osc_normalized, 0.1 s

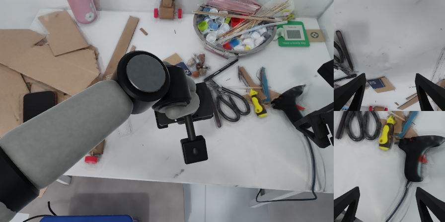R 507 -141 134, 42 24 -88, 51 -86 0, 71. L 511 138 118, 25 6 -97, -27 96 -2, 63. Camera 274 135 575, 47 6 -88, 8 -100 -3

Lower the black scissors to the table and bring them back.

[0.000, 0.000, 0.000, 0.000, 0.000, 0.000, -0.58, -0.024, 0.077, 0.031, 0.006, -0.003, 0.021, -0.55]
